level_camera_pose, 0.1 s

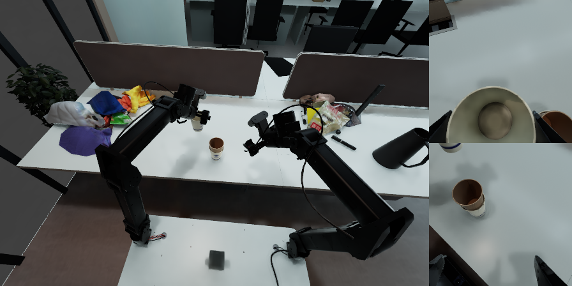R 172 537 445, -42 71 56, 81 0 59, 87. L -68 541 593, 27 72 64, 92 0 -39, 73. Camera 782, 2 78 62, 100 -2 0
R543634361458571556581500559087 L483635398527572564592500461073

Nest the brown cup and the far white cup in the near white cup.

R543634361458571556581500559088 L491636393532572561589500454070
